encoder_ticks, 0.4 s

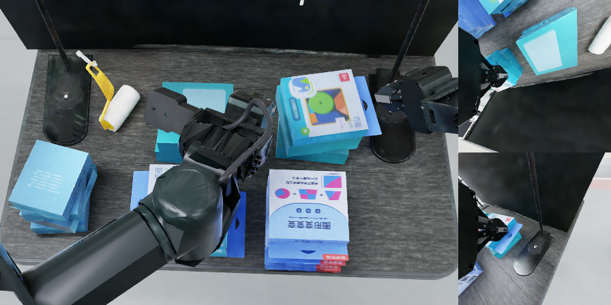R joints -45 -37 57 -64 -149 10 -38, 626 -210 140, 53 37 -77, -68 -35 -64, 0. L joints -39 13 -64 -75 136 -28 36, 599 -18 139, 66 -33 -67, 63 -24 74, 0. Camera 163 29 907, 42 1 -91, 2 -100 0
1537,1626,2694,1321,353,2160,1619,0,1604,2197,1315,1195,3598,1724,2458,0

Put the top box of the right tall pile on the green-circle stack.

1534,1629,2695,1330,351,2168,1622,0,1601,2191,1313,1204,3600,1727,2455,0
